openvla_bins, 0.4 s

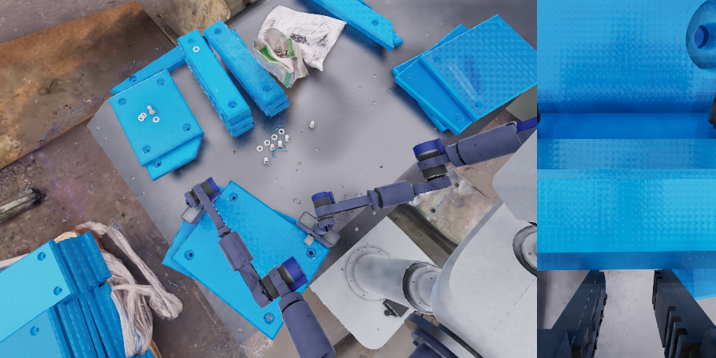R 175 215 1066, 0 30 95, -80 -57 18, 20. L -259 118 1099, -7 20 98, 58 -79 21, 78. Camera 1196, -1 -24 -97

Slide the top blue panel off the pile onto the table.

139 143 123 132 134 136 64 143 128 127 124 138 135 242
